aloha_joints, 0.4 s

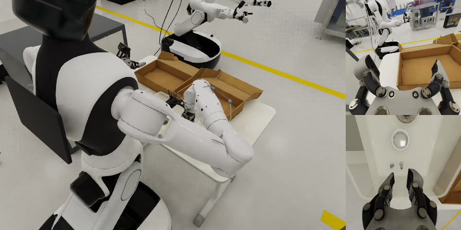R joints -49 -36 31 -116 -31 -36 76, 327 -161 80, 1 26 -97, 100 -1 0, 30. L joints 100 -65 -91 -103 77 1 0, 529 323 187, 100 -8 5, -7 -98 -17, 126. Camera -307 -582 879, 57 44 -69, 61 -79 0
[1.749, -1.142, -1.586, -1.799, 1.340, 0.014, 0.005, 1.00, -0.851, -0.633, 0.537, -2.033, -0.535, -0.622, 1.322, 0.24]

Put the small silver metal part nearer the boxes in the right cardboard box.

[1.749, -1.142, -1.586, -1.799, 1.340, 0.014, 0.005, 1.00, -0.820, -0.650, 0.436, -1.979, -0.607, -0.610, 1.233, 0.24]
